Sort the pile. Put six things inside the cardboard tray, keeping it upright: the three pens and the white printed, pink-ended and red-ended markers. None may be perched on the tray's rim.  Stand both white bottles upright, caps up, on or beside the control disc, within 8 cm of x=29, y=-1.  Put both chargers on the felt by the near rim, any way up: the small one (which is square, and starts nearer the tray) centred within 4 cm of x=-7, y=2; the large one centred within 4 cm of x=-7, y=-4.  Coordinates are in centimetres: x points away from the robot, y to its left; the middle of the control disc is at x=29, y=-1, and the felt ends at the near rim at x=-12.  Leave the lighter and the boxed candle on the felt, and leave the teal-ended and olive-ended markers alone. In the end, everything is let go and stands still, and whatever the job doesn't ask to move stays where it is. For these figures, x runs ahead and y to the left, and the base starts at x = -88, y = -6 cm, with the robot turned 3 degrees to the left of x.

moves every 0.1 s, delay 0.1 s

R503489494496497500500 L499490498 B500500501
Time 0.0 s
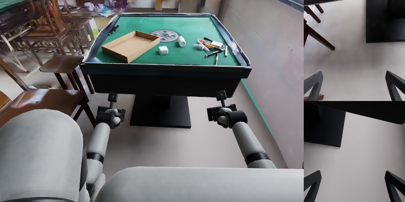C546 R590652380514567573597478502090e580597263 L447654381487567573598520499089e457598264

R506482486492493500500 L497478496
R510473484491491499500 L496469495
R512475481489491499500 L493471493
R512473482489491499500 L492472491
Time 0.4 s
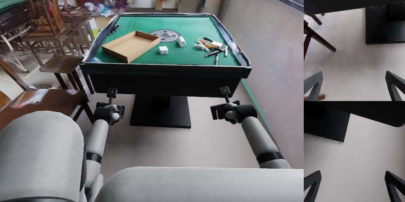C546 R591642374505575566597480515090e588594262 L447644379487567573598520499089e456599262

R513470484490491498500 L493471492e499503491
R513470484490491498500 L494470493501500500500e500503492
R513471483490492498500 L495471493
R513471482490492498500 L497471493
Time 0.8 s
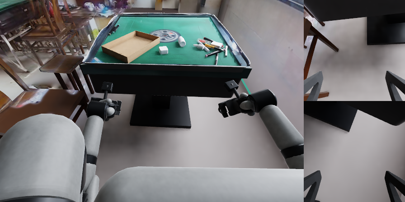C546 R594630368498583556594482530090e600585261 L446632376488567573598519499089e454599260

R512470483490492498500 L495470493
R513470483489492497500 L494470493501499500500
R514469483489492497500 L496471493
R513468483490492497500 L496470493
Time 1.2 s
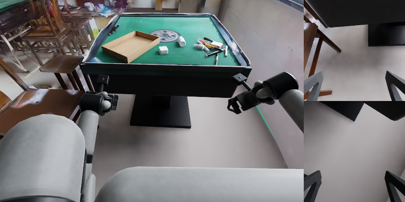C546 R598617362494590544589485543090e611572262 L444620374487566574598520500089e453599259

R511470482489492497500 L496470493
R512472481489492497500 L496469494
R513469482490493497500 L496467495502501500500
R514468482490493496500 L496466496
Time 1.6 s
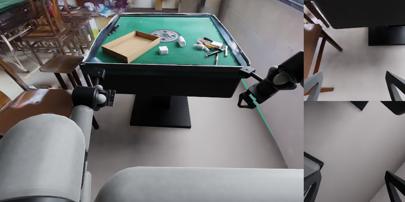C546 R601606356492595530583489555090e619553264 L443610370487567573598519500089e451598260

R512469482489493496500e510440501 L496467495
R512468483490493496500e506441500 L497467495
R516464486492494495500 L496465495
R517463487492495495500 L497465495
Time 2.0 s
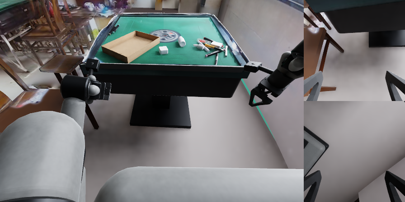C546 R603594348493599515575496566090e622534264 L441598367487567573598519500089e448595262

R517465486491495495500 L497466495
R516466486492495495500 L497466496502500501500
R516465487493494494500 L495466495
R511478492496497496500 L494477497
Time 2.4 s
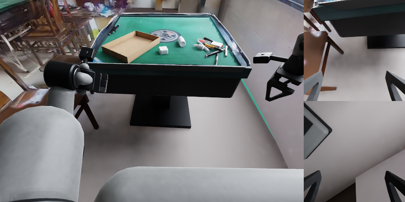C546 R607582342498600501568501573090e621521262 L442585365489565575598518499089e443592265

R507491498 L493491499
R505501499 L496499500
R505503498 L496500500
R505503498 L496501500
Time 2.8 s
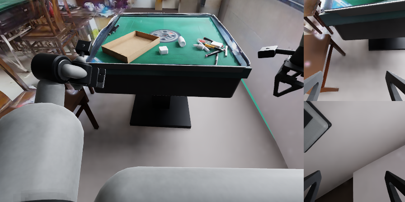C546 R608578342499600501567500574090e621518261 L441583365488565575598519499089e440589266

R504503498 L497500500
R504502498
R503502499
R502501499
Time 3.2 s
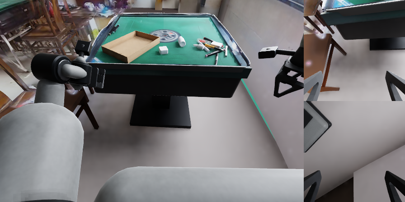C546 R608579342499600501568500573090e621518261 L441583365487565575598520500089e440589266

hold
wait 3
Le496495495
Le495490491
Le495486489
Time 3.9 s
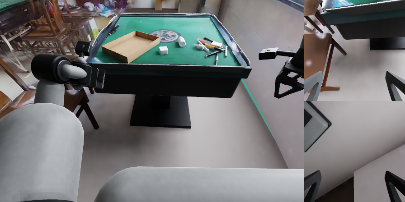C546 R609580341500600500568500573090e621517261 L440583365487565575598520500089e439588265

R498497500 Le496484489
R499497501 Le495484488
R498499501 Le495484488
R498500501 Le495484488
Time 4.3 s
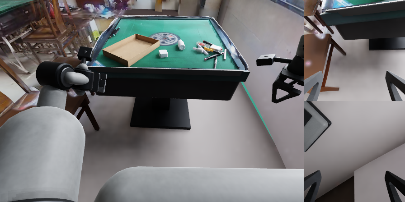C546 R608591343500600500569500572090e620525263 L440594368488565575598519499089e437594265

L499502499e495484488
L499502500e495484488
R501502500 L499502500e495484489
R501503500 Le496484489
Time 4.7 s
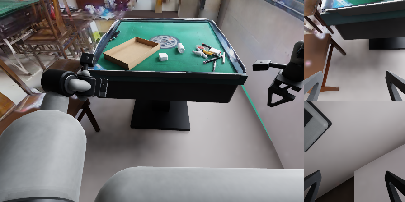C545 R607595345500600500569500573090e620527266 L439599370488565575598519499089e435594263

Le496484490
L500502499e496484490
Le496484491
Le496484491
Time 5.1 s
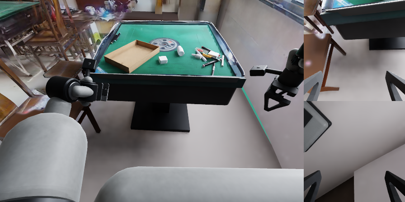C545 R607599346500600500569500572090e619528267 L439602371488565575598519499089e433592262

Le496484492
Le496484492
Le496484493
Le496483493
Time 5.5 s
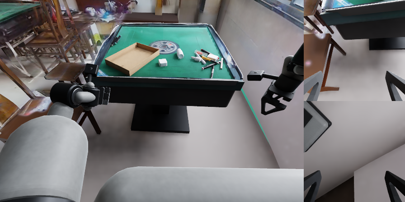C545 R608603344500600500569500573090e621531266 L440607368488565575598519500089e434592257

Le496483493
Le496483494
Le496483494
Le496483495
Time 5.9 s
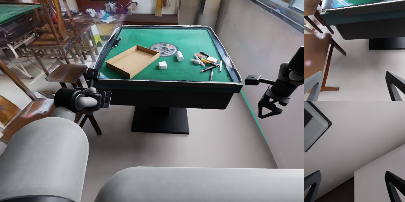C546 R612610340499600500569500572090e624535262 L444613365488565575598519499089e437593252

L500502500e496483495
Le497483495
Le497482495
Le497482496
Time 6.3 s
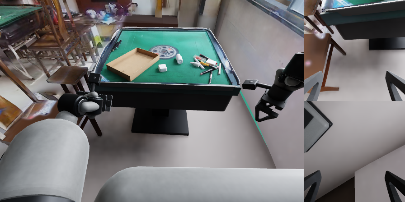C546 R606615342499600500569501572090e618539265 L439618368488565575598519499089e431593254

Le497483496
Le497483497
Le497483497
L500502500e497485497
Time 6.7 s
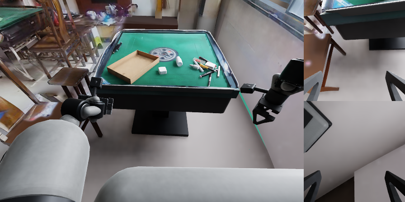C546 R607622343499600500569500572090e619544267 L439626368488565575598519499089e431596254

hold
L500502500
R500503500 L500503500
R500502499 L500503500
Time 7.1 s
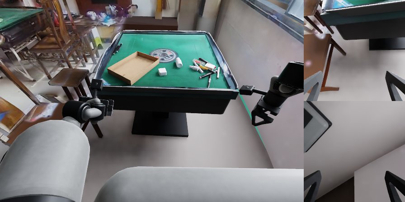C545 R606623344499600500569500572090e617545267 L438627370488565575598519499089e430595255

hold
hold
hold
B505500502
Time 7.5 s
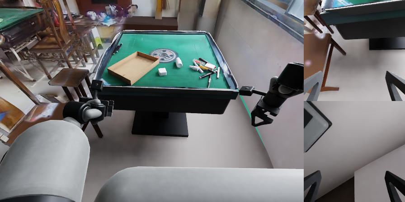C545 R606624344499600500569500572090e617545268 L438627370488565575598519499089e430595255

B510500503
B515500504
B518500505
B519500505
B519500505
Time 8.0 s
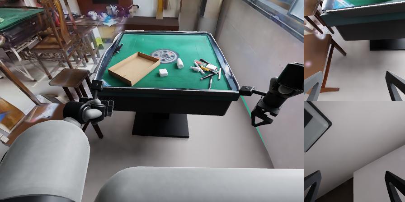C546 R606622344499600500569500572090e618543268 L438626370488565575598519499089e430593255

B519500505
B519501506
B519501506
B519501505
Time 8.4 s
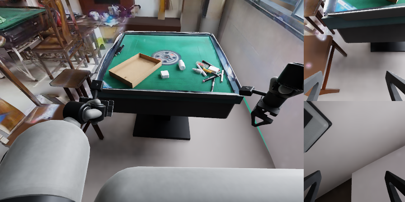C546 R605624344499600500569500572090e616545268 L437628369488565575598519499089e429595255

B519501505
B519501505
B519501505
B519501505
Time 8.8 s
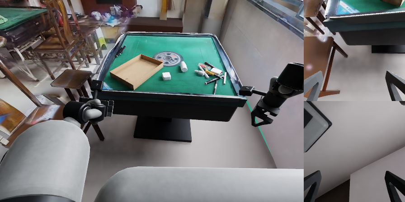C546 R606624346499600500569500572090e618545269 L438628371488565575598519499089e430595256

B519501506
B519501506
B519501505
B519501505
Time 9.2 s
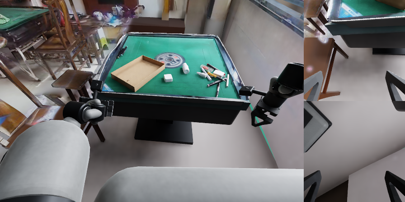C546 R605623344499600500568500573090e617544268 L436626368487565575598519500089e430594253

B519502505
B519502505
B519502506
B519501505
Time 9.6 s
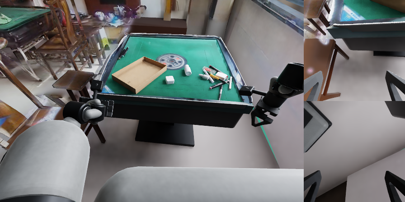C546 R603624344499600500569500573090e615545268 L435627369488565575598519499089e427595254

B519501505
B519501505
B519501505
B519501506
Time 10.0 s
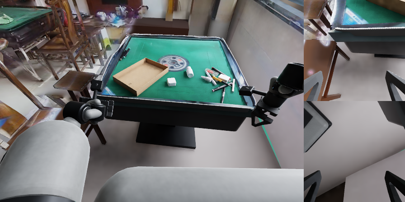C546 R605620346499600500569500573090e617541270 L437623370487565575598519500089e430590255

B519501506
B519501505
B519502505
B519502505
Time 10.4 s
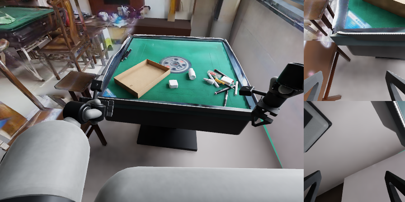C546 R607621341499600500569500573090e619542265 L439625366488565575598519500089e431592251

B519502505
B519501506
B519501506
B519501505
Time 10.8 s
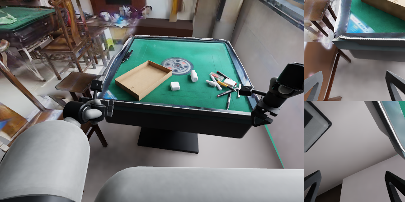C545 R605626345499600500569500572090e617547269 L437629370488565575598519499089e430597255

B520501505
B520501505
B520501505
B519501505
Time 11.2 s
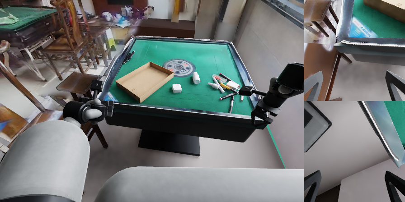C546 R607623345499600500568500573090e619544268 L439627368487565575598519500089e432594253

B519501506
B519501506
B519502505
B519502505
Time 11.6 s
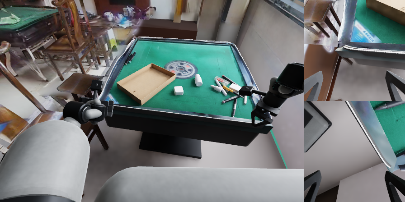C546 R605624344499600500569500572090e616545267 L437628369488565575598519499089e429595254

B519502505
B519501505
B519501505
B519501505
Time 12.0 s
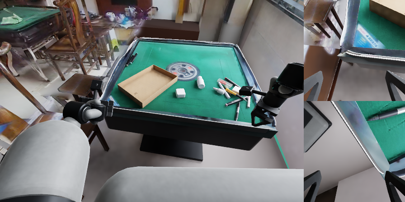C546 R606621346499600500569500573090e618542269 L438624370488565575598519499089e430592255

B519501506
B519501506
B519501505
B519501505
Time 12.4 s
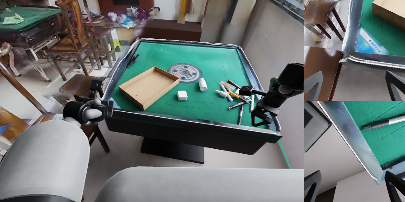C545 R607622346499600500569500573090e619543270 L439625371488565575598519499089e431593256

B519501505
B519501505
B519501506
B519502506
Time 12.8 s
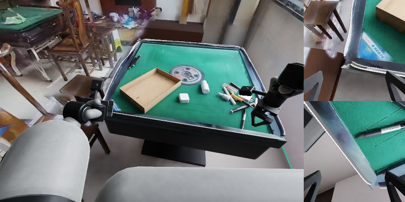C545 R607624343499600500569500572090e618545266 L439627369488565575598519499089e431595254

B520502505
B520502505
B520501505
B519501505
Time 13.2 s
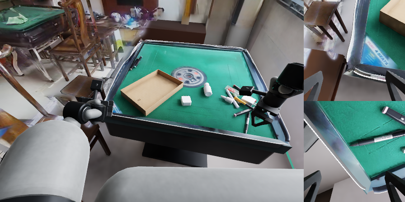C546 R606625342499600500569500573090e618546265 L438628366487565575598519500089e431596251

B519501505
B519501505
B519501506
B519501506
